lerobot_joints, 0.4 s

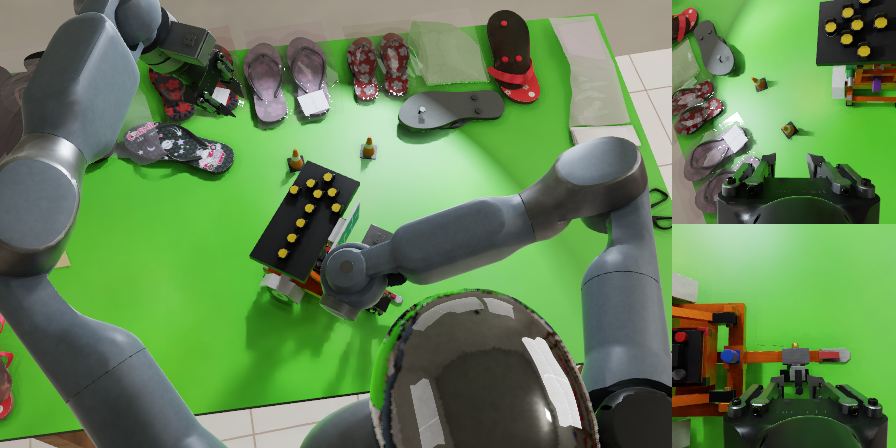R joints -161 -70 102 108 158 42 80, 362 -29 36, 19 -14 -97, -62 -79 0, 25. L joints -52 -64 98 -52 -45 -21 68, 661 144 278, 10 -38 -92, -80 51 -30, 35. Camera -38 104 1206, 43 -8 -90, -18 -98 0
{"right_j1.pos": -160.7, "right_j2.pos": -69.9, "right_j3.pos": 101.8, "right_j4.pos": 108.0, "right_j5.pos": 158.0, "right_j6.pos": 42.1, "right_j7.pos": 79.6, "right_grip.pos": 24, "left_j1.pos": -52.5, "left_j2.pos": -63.9, "left_j3.pos": 97.7, "left_j4.pos": -52.4, "left_j5.pos": -45.0, "left_j6.pos": -20.9, "left_j7.pos": 68.1, "left_grip.pos": 34}

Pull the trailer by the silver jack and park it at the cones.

{"right_j1.pos": -161.4, "right_j2.pos": -69.7, "right_j3.pos": 101.4, "right_j4.pos": 107.1, "right_j5.pos": 157.6, "right_j6.pos": 41.6, "right_j7.pos": 78.8, "right_grip.pos": 21, "left_j1.pos": -52.5, "left_j2.pos": -63.9, "left_j3.pos": 97.7, "left_j4.pos": -52.4, "left_j5.pos": -45.0, "left_j6.pos": -20.9, "left_j7.pos": 68.1, "left_grip.pos": 33}
